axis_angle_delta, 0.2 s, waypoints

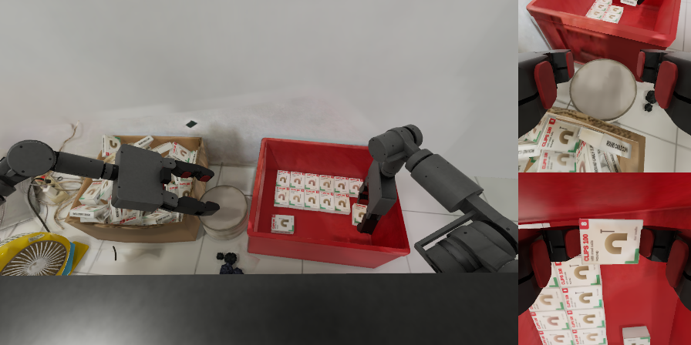R 555 -403 57, -2 -6 -100, -98 22 0, 58. L 552 169 253, 18 -71 -68, -98 -19 -7, 106. Base. Camera 138 1 968, 56 0 -83, 0 -100 -1

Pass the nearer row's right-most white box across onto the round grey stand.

right position: 0.0 -0.1 0.2; gripper: 4.7
left position: 0.0 0.0 0.0; rotation: -0.52 -0.69 -0.51 0.1
